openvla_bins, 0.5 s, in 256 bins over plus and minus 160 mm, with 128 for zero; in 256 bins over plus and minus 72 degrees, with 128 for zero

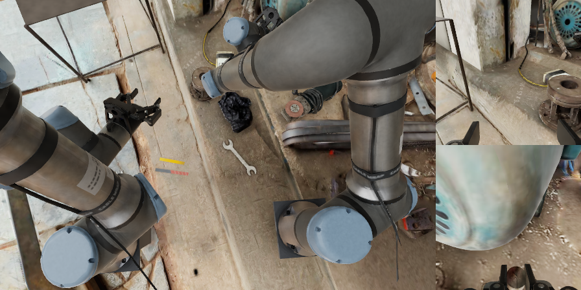R 212 -405 956, 53 -24 81, 63 76 -18, 21. L -230 -165 809, 34 -73 59, 92 38 -6, 81. Camera 909, 4 -25 -97

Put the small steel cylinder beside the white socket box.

49 118 122 128 133 149 0 128 128 128 128 128 128 236
